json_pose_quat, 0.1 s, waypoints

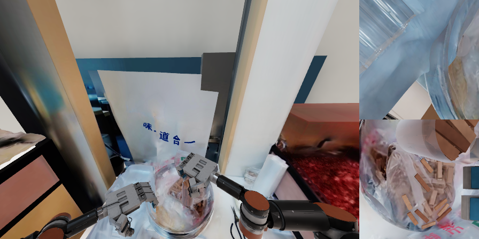R 490 -50 295, 10 -13 -99, -97 -22 -7, 51, tips -99 -56 141, -113 -131 143, -79 -137 136, -51 -150 132. L 400 198 188, 3 8 -100, 93 -38 0, 100, tips -103 48 144, -133 168 143, -102 181 142, -73 195 139. Base. Camera 116 -1 834, 90 1 -44, 0 -100 -1
{"right": {"position": [0.490, -0.050, 0.295], "rotation": [0.022, 0.777, -0.624, 0.080], "gripper": 0.051, "thumb": [-0.099, -0.056, 0.141], "index": [-0.113, -0.131, 0.143], "middle": [-0.079, -0.137, 0.136], "ring": [-0.051, -0.150, 0.132]}, "left": {"position": [0.400, 0.198, 0.188], "rotation": [0.026, -0.829, -0.557, -0.036], "gripper": 0.100, "thumb": [-0.103, 0.048, 0.144], "index": [-0.133, 0.168, 0.143], "middle": [-0.102, 0.181, 0.142], "ring": [-0.073, 0.195, 0.139]}, "base": [0.000, 0.000, 0.000]}

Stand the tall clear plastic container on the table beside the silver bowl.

{"right": {"position": [0.490, -0.050, 0.294], "rotation": [0.020, 0.777, -0.624, 0.080], "gripper": 0.050, "thumb": [-0.098, -0.057, 0.141], "middle": [-0.080, -0.138, 0.137], "ring": [-0.052, -0.151, 0.132]}, "left": {"rotation": [0.025, -0.830, -0.556, -0.035], "middle": [-0.101, 0.180, 0.142], "ring": [-0.072, 0.195, 0.139]}, "base": [0.000, 0.000, -0.001]}
